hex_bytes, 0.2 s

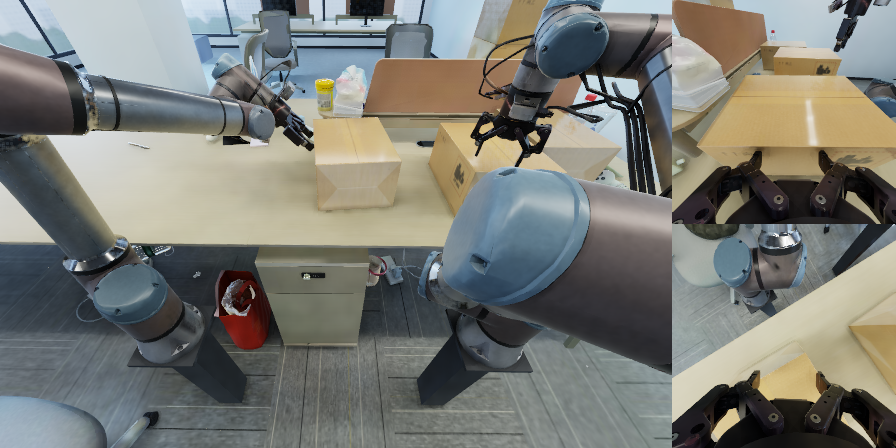R 407 323 574, 4 100 7, -84 0 55, 87. L -76 375 774, 71 71 6, 9 0 -100, 88. Camera 514, 0 69 72, 100 0 0

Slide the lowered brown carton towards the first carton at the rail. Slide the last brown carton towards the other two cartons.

84A78D8047E88206690008477C484C7DD81A825000
